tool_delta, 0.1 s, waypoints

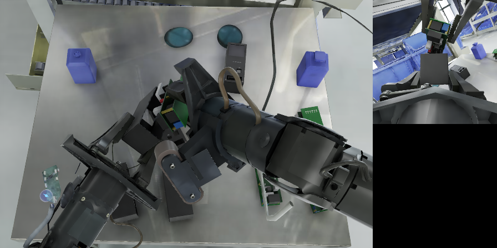R 6 472 240, -48 66 58, 44 75 -49, 34. L -59 530 222, 48 2 87, 74 52 -42, 40. Camera 712, 2 91 41, 100 -2 0

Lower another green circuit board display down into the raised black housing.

R496504506500500500466 L501500500499500499460
